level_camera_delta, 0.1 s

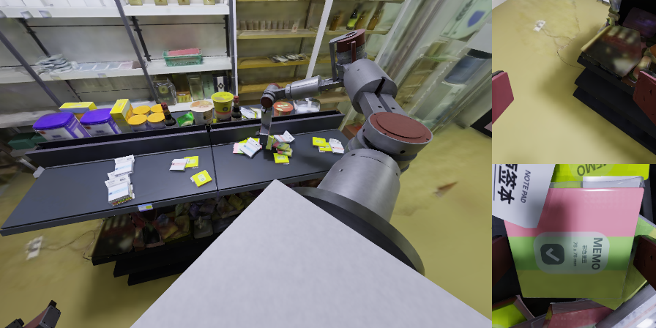R 127 662 775, 8 98 19, 20 -20 96, 84. L -707 793 -8, -58 66 48, 64 1 77, 84. Base. Head -49 49. Camera 700, 1 74 67, 100 -2 0

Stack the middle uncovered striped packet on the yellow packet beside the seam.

R500501500500500500479 L500500500 B500500500
